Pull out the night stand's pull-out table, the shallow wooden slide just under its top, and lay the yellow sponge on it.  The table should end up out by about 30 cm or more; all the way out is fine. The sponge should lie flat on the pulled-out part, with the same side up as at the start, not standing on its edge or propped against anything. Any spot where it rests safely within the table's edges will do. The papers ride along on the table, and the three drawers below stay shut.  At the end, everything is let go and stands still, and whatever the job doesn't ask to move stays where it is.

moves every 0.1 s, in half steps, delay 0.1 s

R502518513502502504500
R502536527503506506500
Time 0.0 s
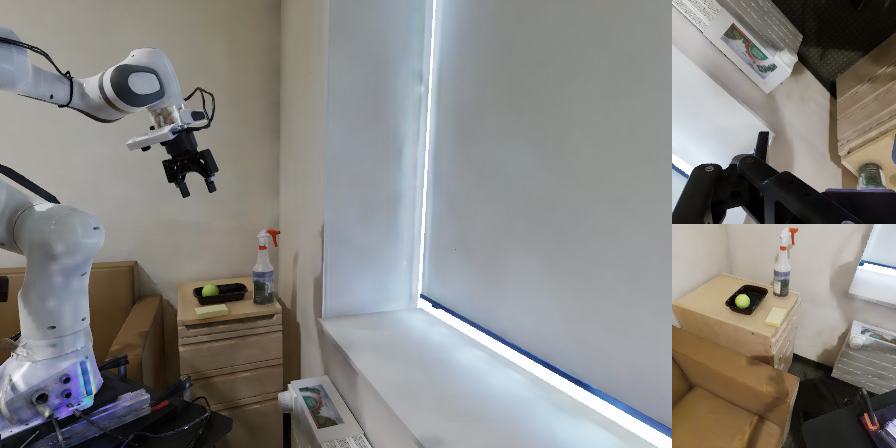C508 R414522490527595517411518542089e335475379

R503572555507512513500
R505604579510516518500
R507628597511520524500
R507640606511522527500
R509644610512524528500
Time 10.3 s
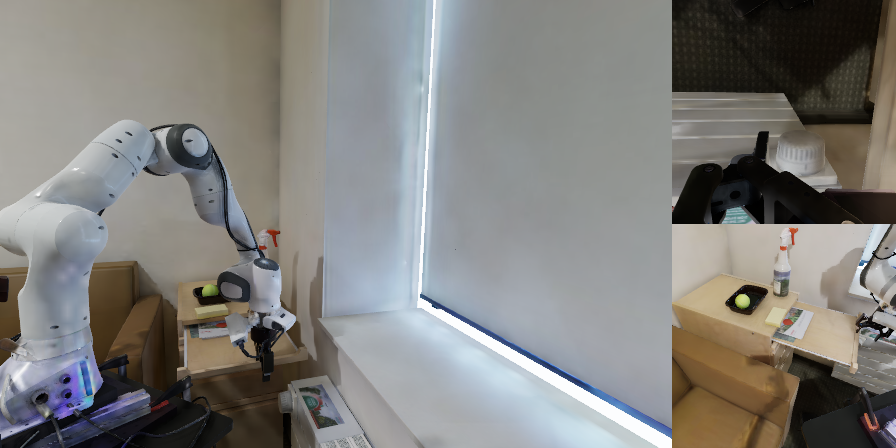C508 R449653511495599512462487592089e395490488

R479372510493502496500
R445366555
R409376590497500500500
R384408611
R379438614493500502500
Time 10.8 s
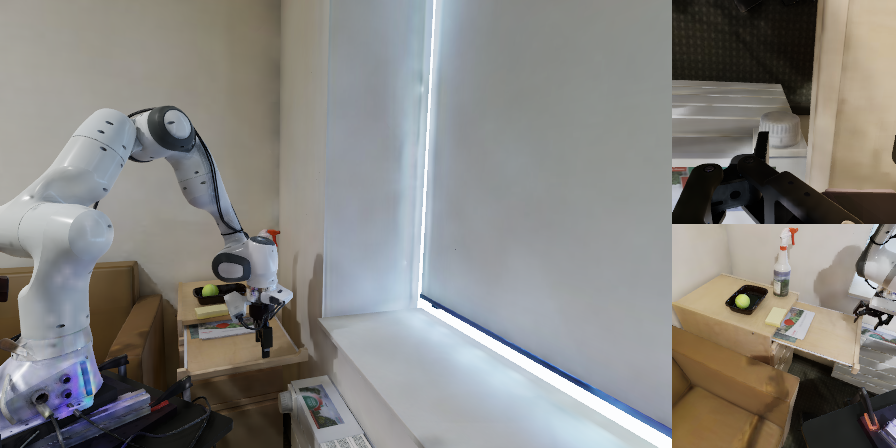C508 R443636524498599510460490591089e384482486

R381458611492500500500
R393468610490500499500
R403470614492502500500
R410470621493502499500
R416474624491502497500
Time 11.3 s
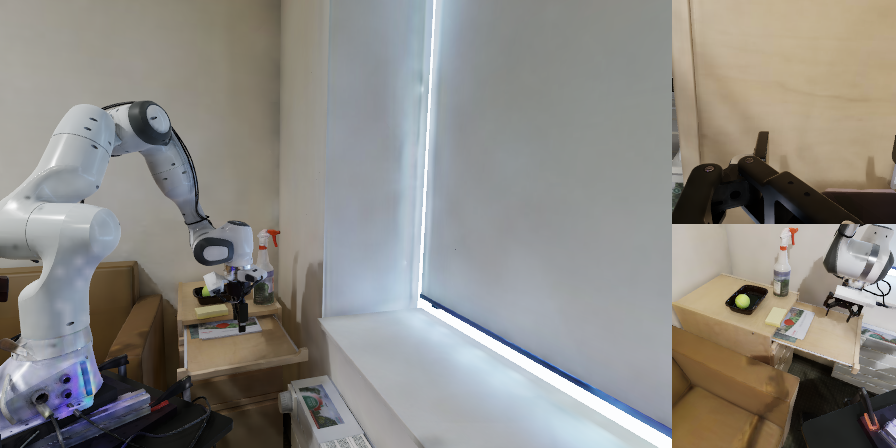C508 R419630548497600508458492590089e368480488

R419478624490500496500
R419482627489500495500
R420486628489500495500
R423488628489502495500
R427488627490502493500
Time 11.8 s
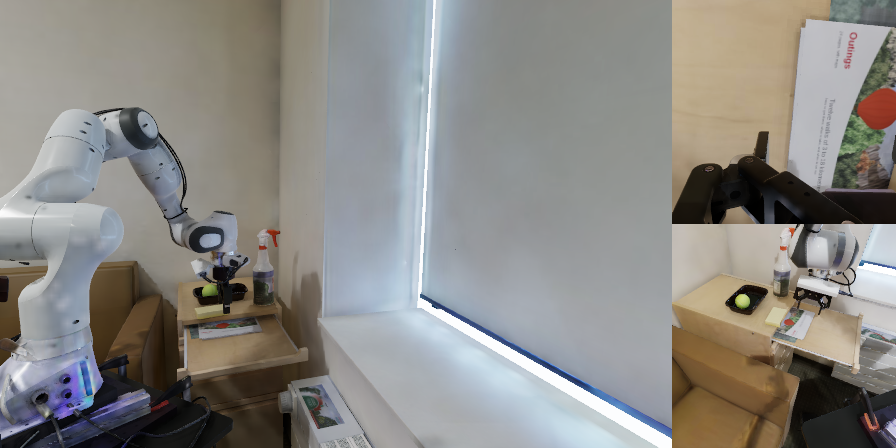C508 R400626573497600505456494589089e358485492

R438490615490502493500
R448490605490502490500
R464492584491502492500
R474494571491502492500
R487496548491502492500
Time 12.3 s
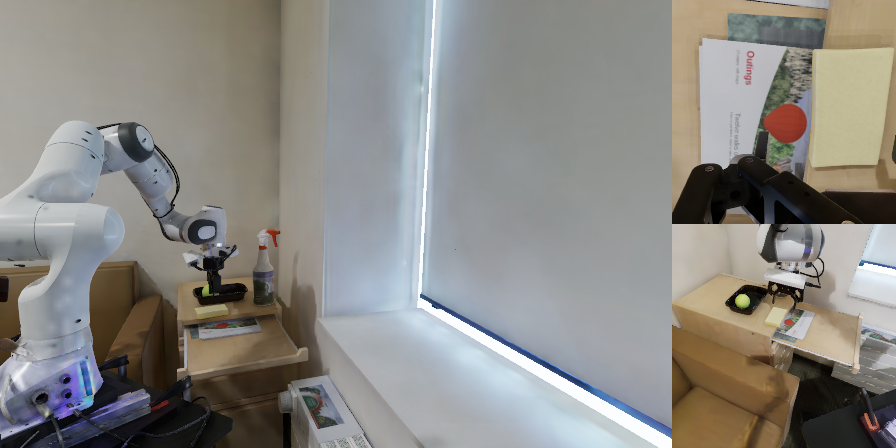C508 R386624592497600503454496589089e353493497

R497496533491502492500
R505496518493504493500
R510496507493504493500
R514494500493504493500
R514494497493504493500
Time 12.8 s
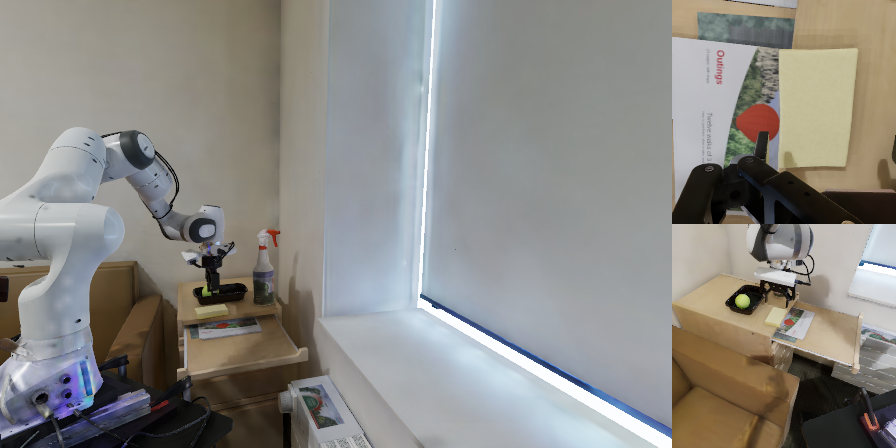C508 R384624597498600502453497588089e352497499

R513494495494504495500
R513494495496504493500
R510494495497504494500
R506496497
hold
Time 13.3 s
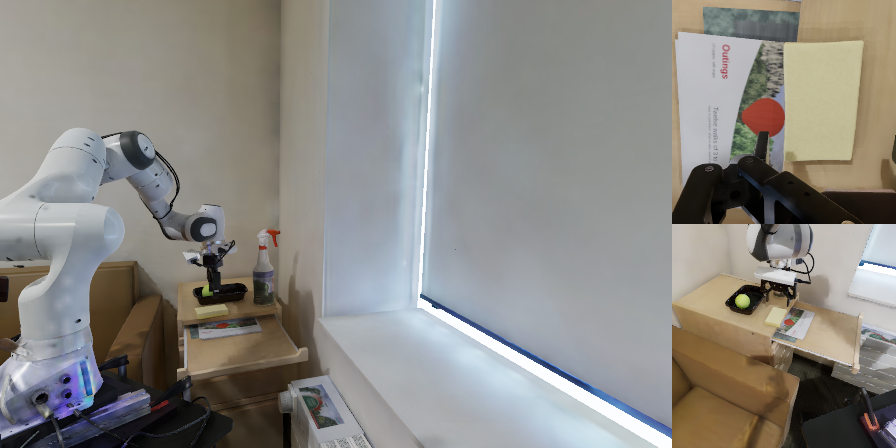C508 R386624597500600500455500589089e352497500

hold
hold
hold
hold
hold
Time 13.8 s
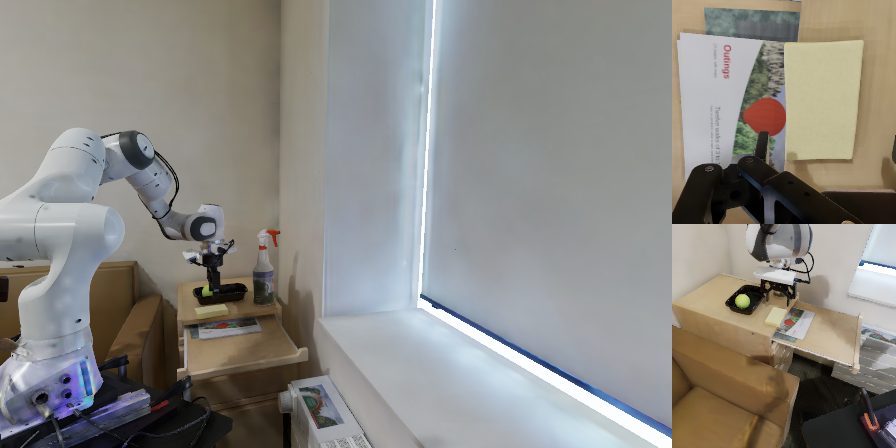C508 R385624597501600500455500589089e352498500

hold
R493518496500498500500
R486538495500496500500
R484556493
R486566498
R490570505
R495568511506498503500
R495556517507500504500
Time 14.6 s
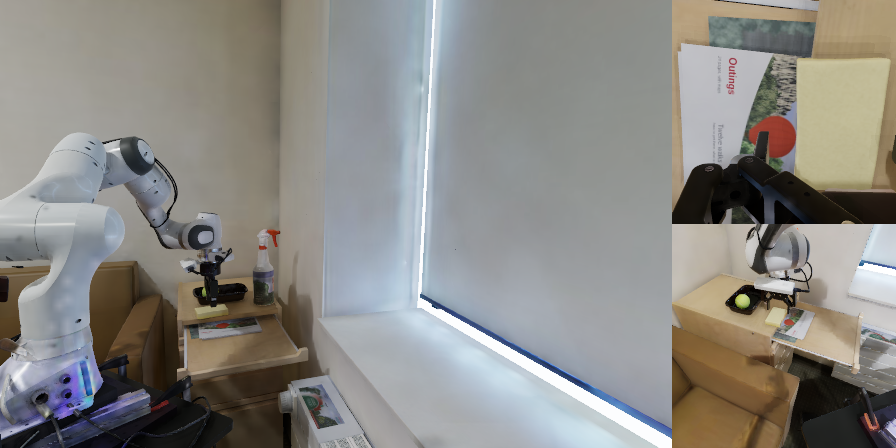C508 R384634593502600496454504589089e351502502

R496542521507500504500
R496524524509500505500
R495512523509500505500
R494506521509500505500
R492504520509500505500
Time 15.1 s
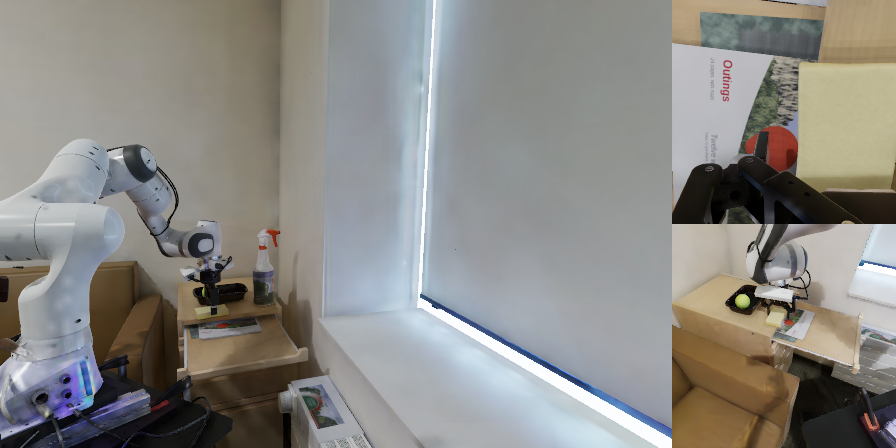C508 R384639593503600496453505588089e351506503

R493504519509500505500
R493504519509502505500
R495504514507502504500
R497502509504500504500
R497502506
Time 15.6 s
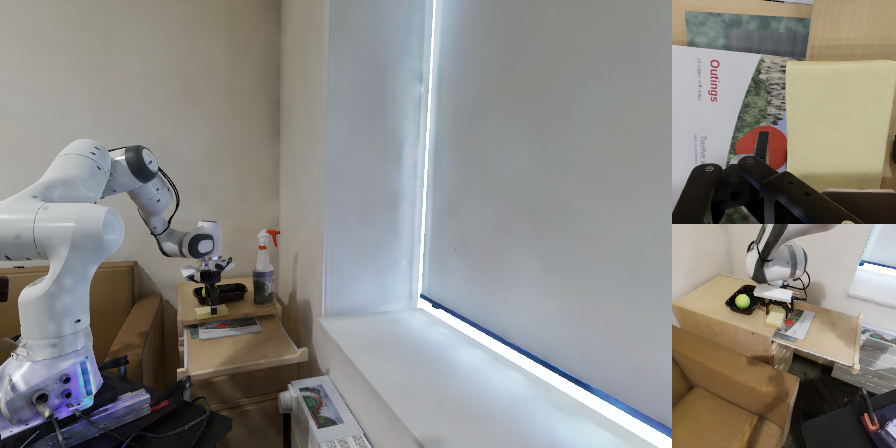C508 R384639595501600499454501589089e352506503

hold
hold
hold
hold
hold
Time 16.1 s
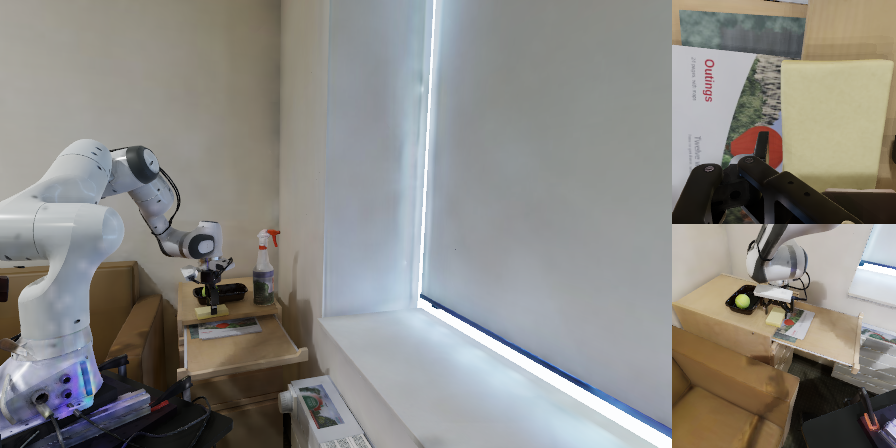C508 R383639596500600500454500589089e353506504

hold
R501500499500500500460
R501500499500500500460
R501500499500500500460
R501500499500500500460
R501500499500500500460
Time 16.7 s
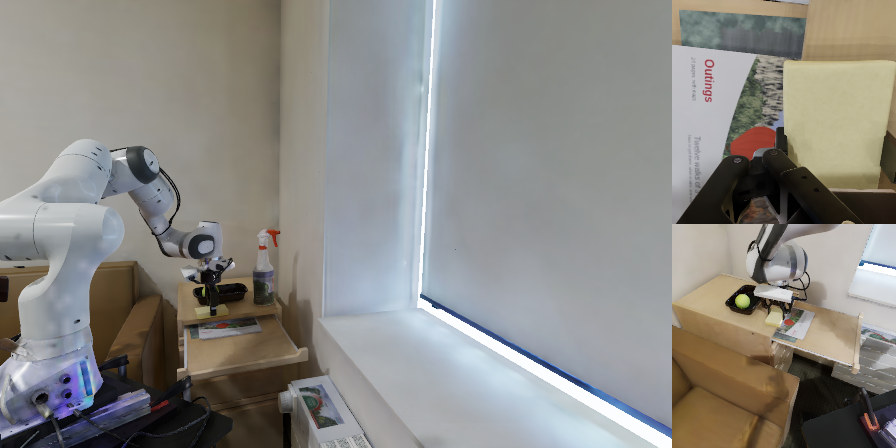C508 R383639596500600500454500589058e353506504

R501500499500500500460
R501500499500500500460
R501500499500500500460
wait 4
R500478497
R501456496
R515436461
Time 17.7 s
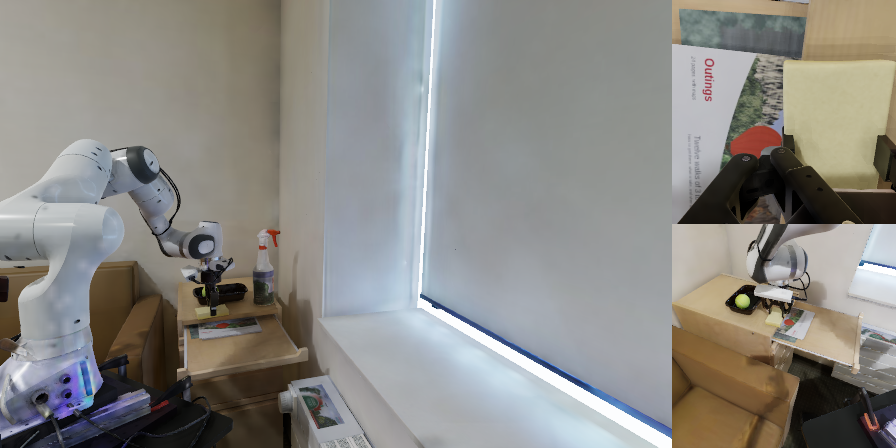C508 R383639596500600500454500589058e353504503

R529420426
R545436377
R552456340
R552478317
R550490310
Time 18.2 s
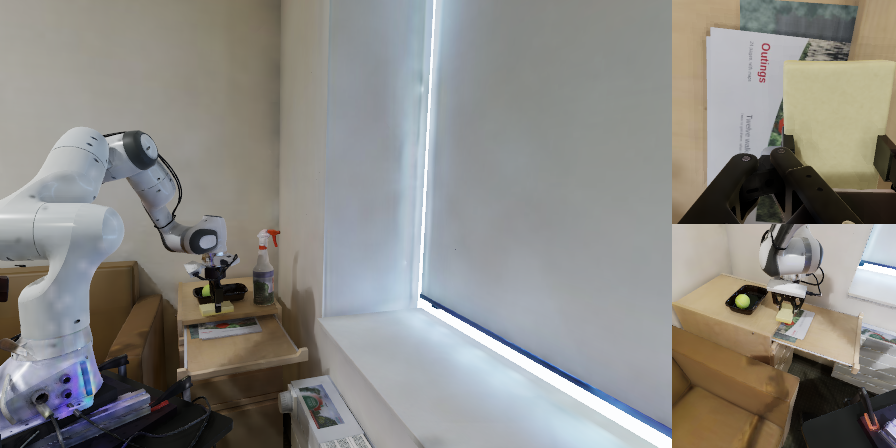C508 R394633582502600501454500589058e355494498

R546492312
R542490319
R534488336
R528486351
R519496378
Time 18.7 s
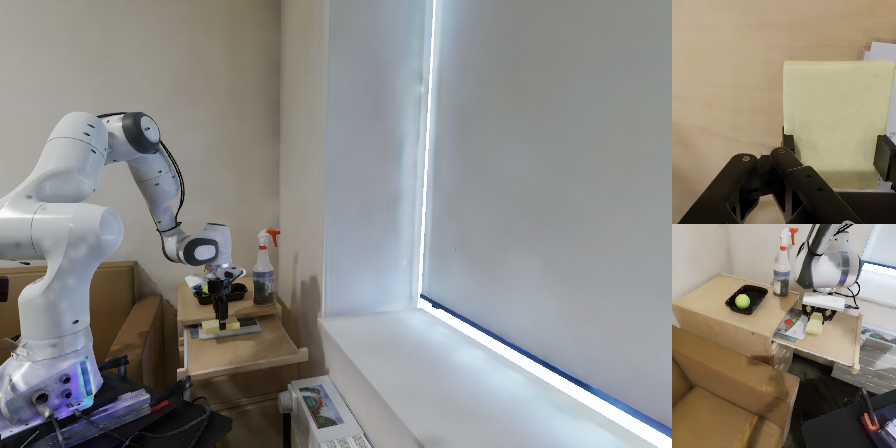C508 R406637551503600499454502589058e361484492

R511508398
R500524434
R492536462
R488534486
R490534496
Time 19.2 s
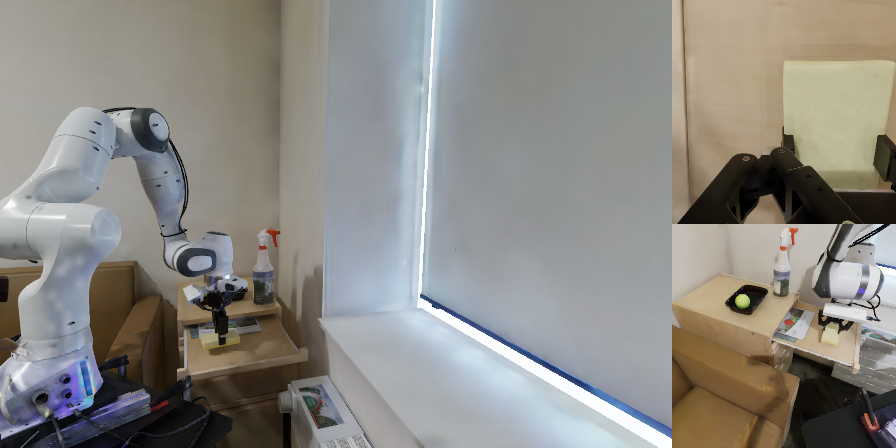C508 R409642538501600499454501589058e367483491

R494530500
R496526504
R499516507
R500510508
R500504508
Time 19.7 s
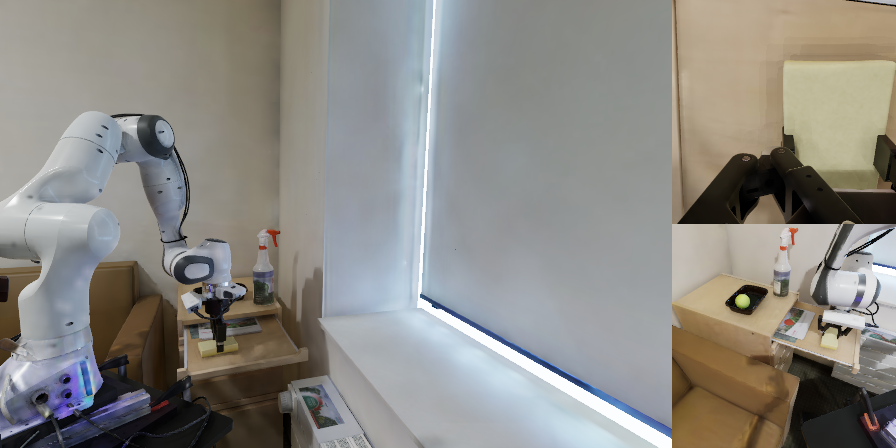C508 R408647537501600499453501589058e369485493

R500500508
R499500507
R499500507
R497500506
hold
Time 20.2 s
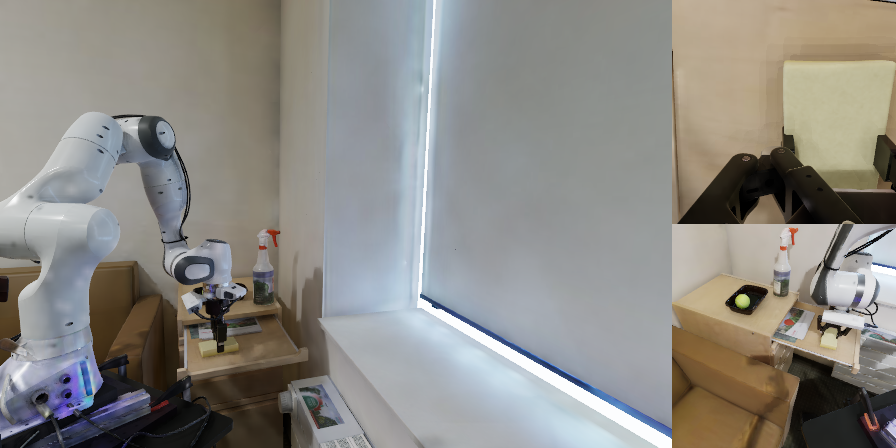C508 R408647538500600500453500589058e370486493

hold
hold
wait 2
R501500499500500500531
R501500499500500500531
R500500500500500500531
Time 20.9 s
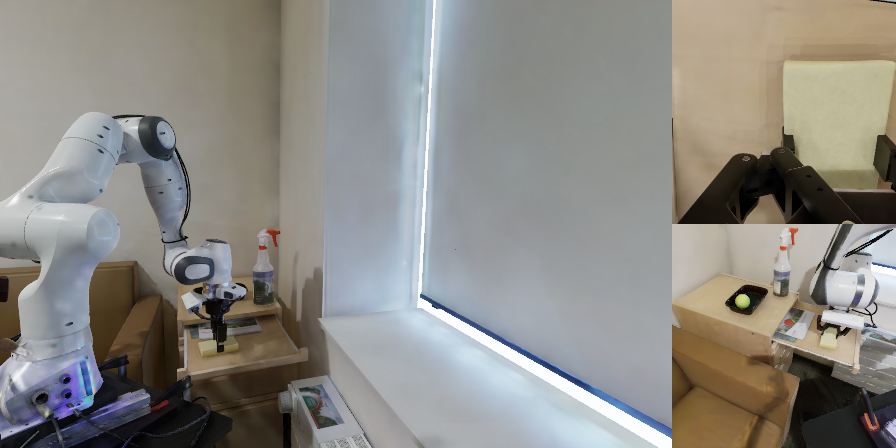C508 R408647538500600500454500589065e370486493

R500500500500500500524
R500500500500500500514
R500500500500500500505
hold
hold
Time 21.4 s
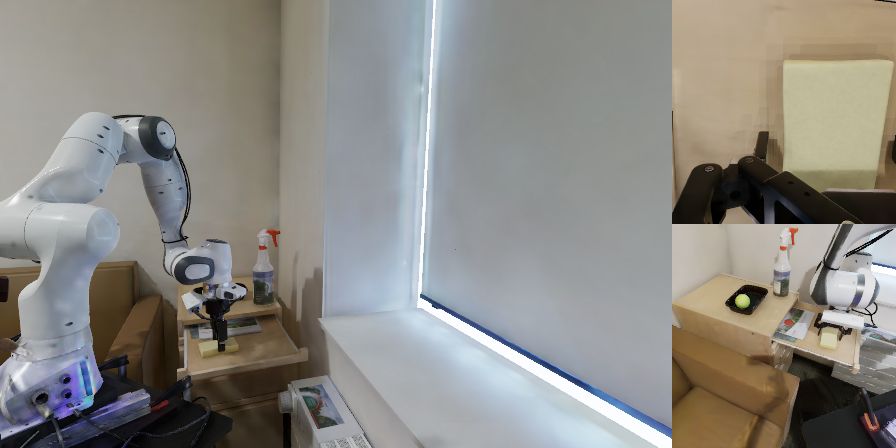C508 R408647538500600500454500589089e369484492

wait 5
R500484500
R500468500
R500436500
R499406499
R493390493
R484384485
R478398477496502504500
R478412471495504506500
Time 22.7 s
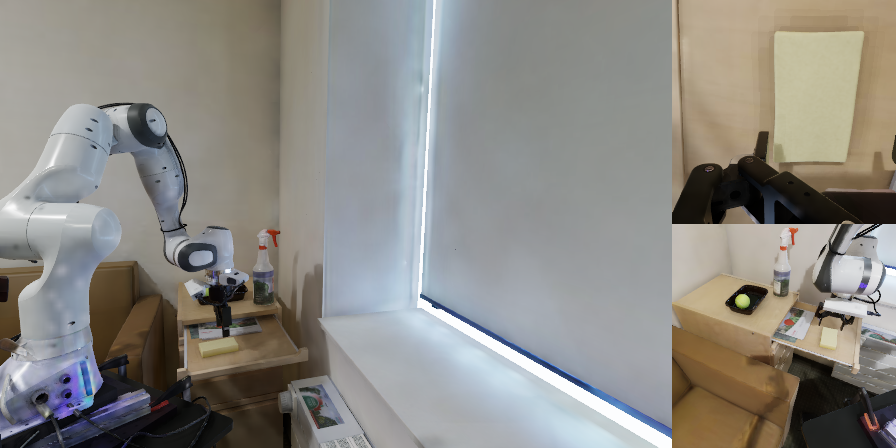C508 R410633542503600503452499588089e366478487

R478436468493504504500
R481452468493504504500
R482468469493504504500
R482476472493502504500
R485482475493502504500
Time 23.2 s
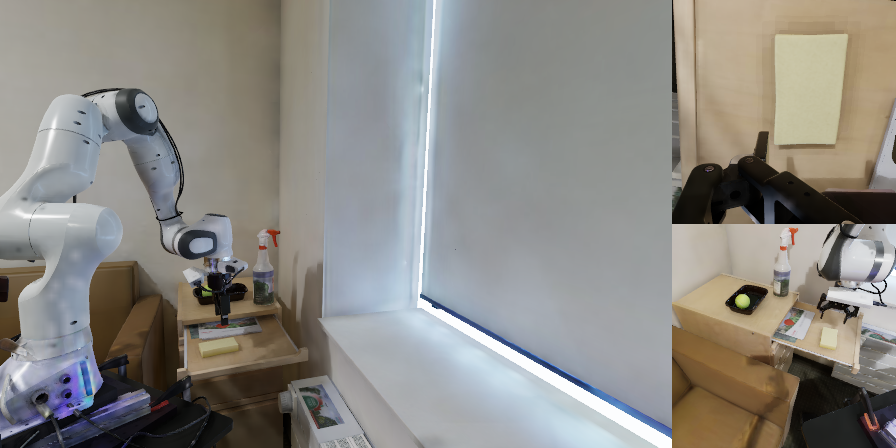C508 R410626541502600503453498588089e365473481

R487482476493502504500
R485482478494502503500
R485482478494502503500
R487482482494502503500
R490486488
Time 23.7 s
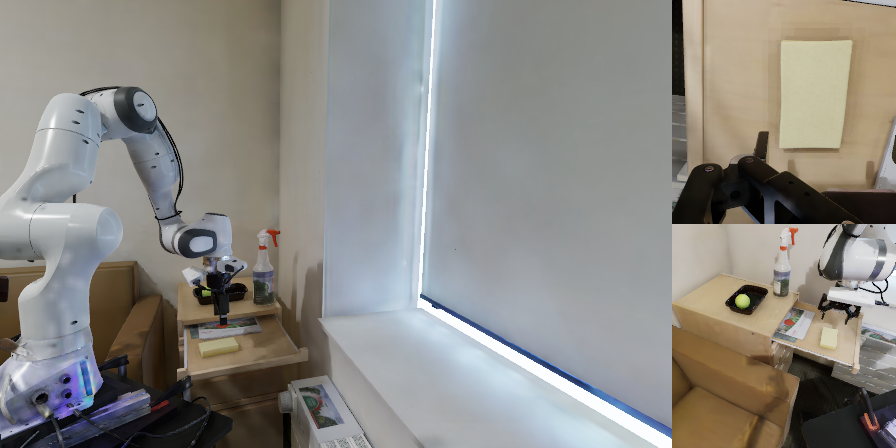C508 R408625539501600500453500588089e364472480

R494492495
R499498499
R501502499
R503504500
R503504503
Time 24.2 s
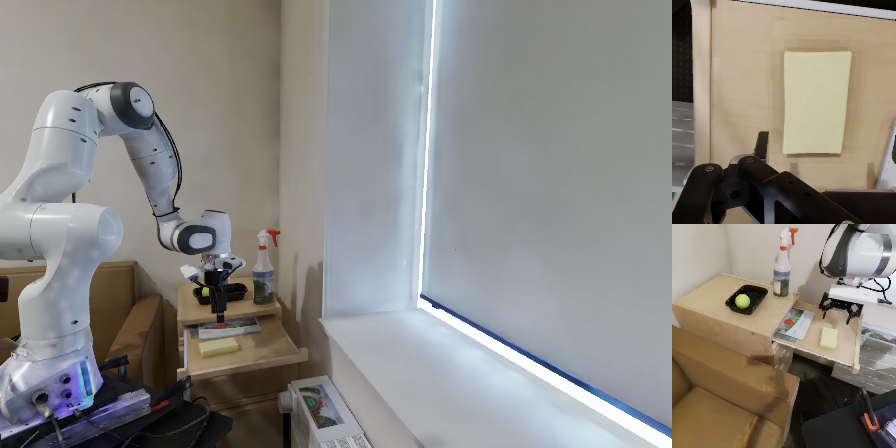C508 R407624538500600500453500588089e364470478

R503504503
R503504503
R503504503
R503504503
R503504503
R503504503
R503504503
R503504503
R503504503
R503504503
R503502503
R503502506
R502500504
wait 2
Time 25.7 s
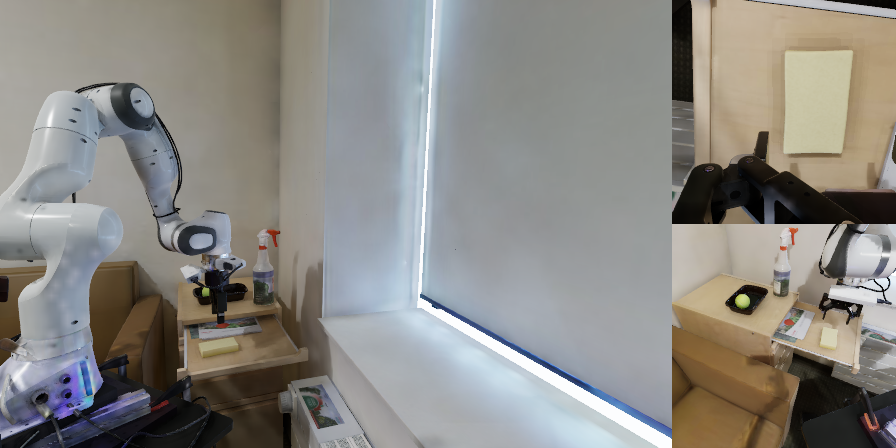C508 R408624538500600499453501588089e364470478

hold
hold
hold
hold
hold
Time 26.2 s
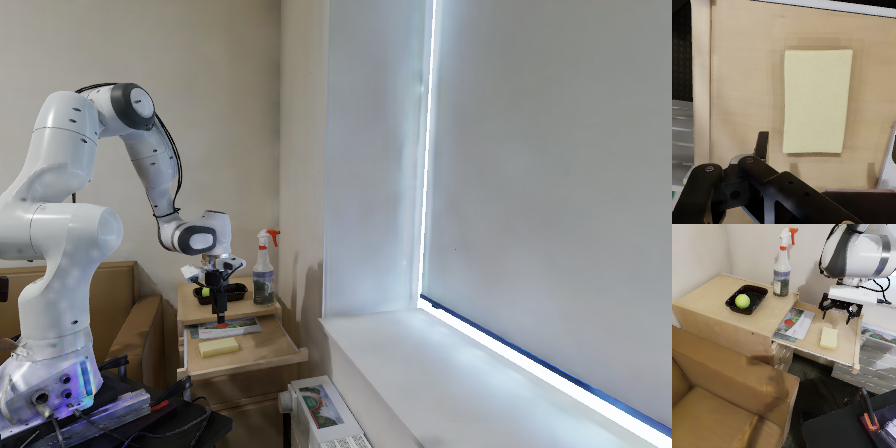C508 R408624538500600499453501588089e364470479

hold
hold
hold
hold
hold
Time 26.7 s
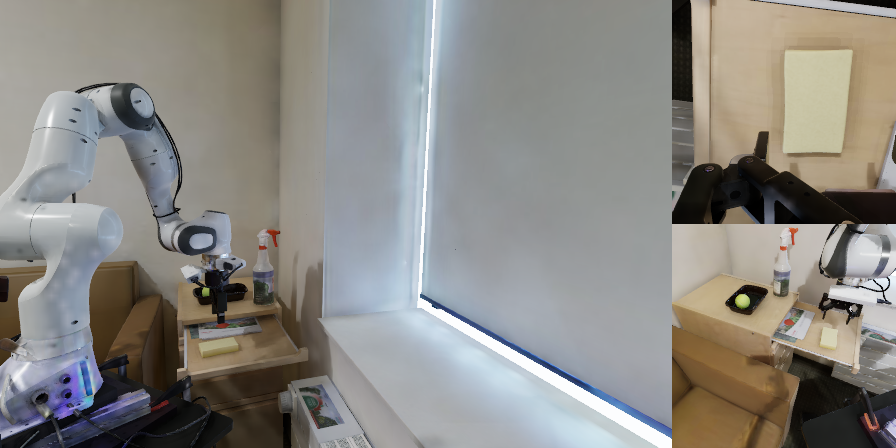C508 R408624538500600499453501588089e364470479

hold
hold
hold
hold
hold
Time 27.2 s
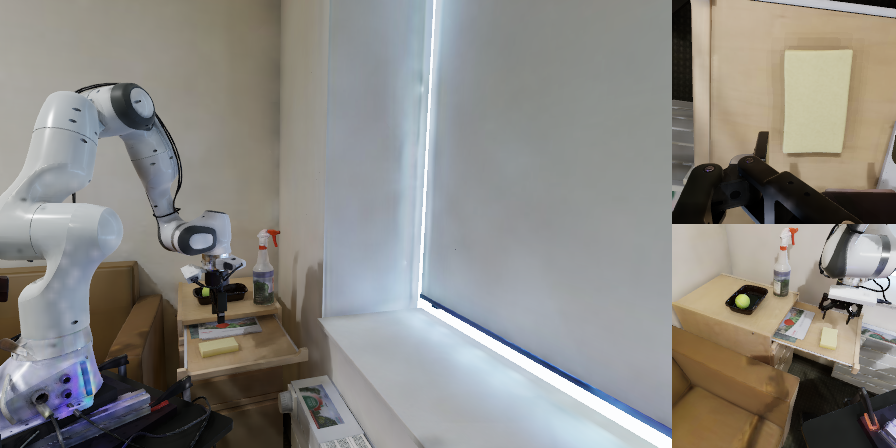C508 R408624538500600499453501588089e364470479

done
